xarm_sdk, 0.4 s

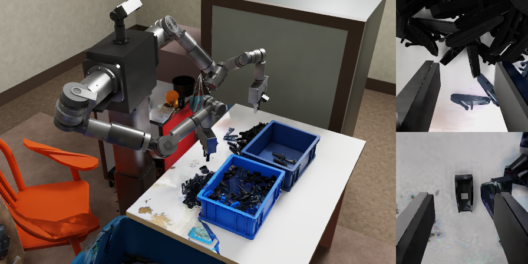R 349 78 70, 0 0 -100, 62 -79 0, 31. L 507 396 183, 1 0 -100, -12 -99 0, 28. Camera 874 -1473 1332, -28 78 -56, 94 34 0
right.set_servo_cartesian([348.8, 78.1, 69.7, 179.9, -0.2, 38.0])
right.set_gripper_position(330)
left.set_servo_cartesian([506.7, 395.5, 183.0, -179.9, -0.5, -7.2])
left.set_gripper_position(301)

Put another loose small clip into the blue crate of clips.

right.set_servo_cartesian([340.1, 75.0, 50.4, 180.3, -0.1, 39.7])
right.set_gripper_position(237)
left.set_servo_cartesian([506.8, 395.4, 182.9, -179.9, -0.5, -7.2])
left.set_gripper_position(311)
